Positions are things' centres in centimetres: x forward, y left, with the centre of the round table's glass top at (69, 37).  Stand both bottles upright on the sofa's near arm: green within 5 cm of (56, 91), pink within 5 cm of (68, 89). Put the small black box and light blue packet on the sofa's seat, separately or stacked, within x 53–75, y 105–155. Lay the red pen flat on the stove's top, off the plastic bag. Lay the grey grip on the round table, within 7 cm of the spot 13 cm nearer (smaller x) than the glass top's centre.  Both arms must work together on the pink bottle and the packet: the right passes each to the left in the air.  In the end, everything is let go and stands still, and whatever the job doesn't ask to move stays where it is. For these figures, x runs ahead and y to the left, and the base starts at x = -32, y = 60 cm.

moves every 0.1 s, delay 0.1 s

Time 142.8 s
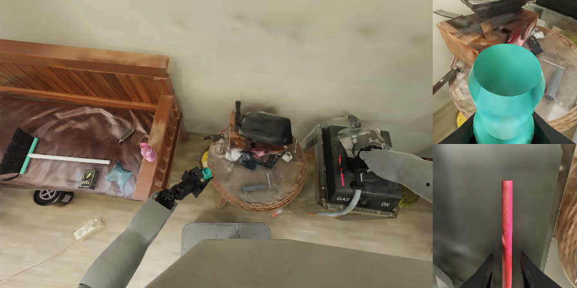C569 R647746310501600500401501512029e645605243 L486718302569547554562500421043e416637185 E500568

L476484497
R500498499 L478486494499503501490
R500494499 L474485494499504500490
R501492500 L473482495500504500490
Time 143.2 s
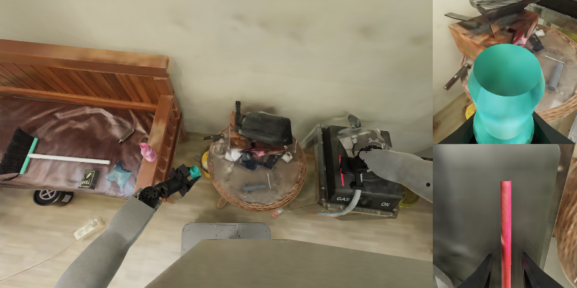C569 R646745309500600500401500512029e646605243 L479712300572547551558499419043e407632183 E500568

R503489501 L465487497500503501490
R502486501 L464491495500503501490
R500486501 L469494493500504501490
R498483501 L467499493499503501490
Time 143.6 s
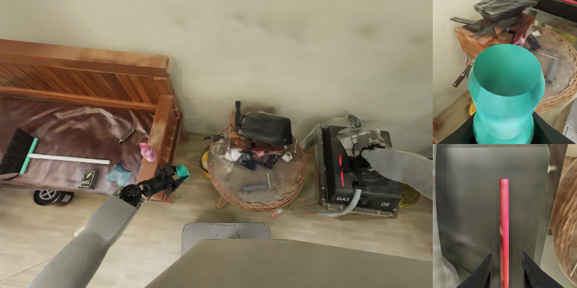C569 R646739310501600501401501512029e650600241 L464706298574547547554500416043e397625183 E500568

R495480500 L465501494500503501490
R493479500 L463503495500503501490
R493477502 L461506493499503501490
R490476502e512483499 L461507494499503501490
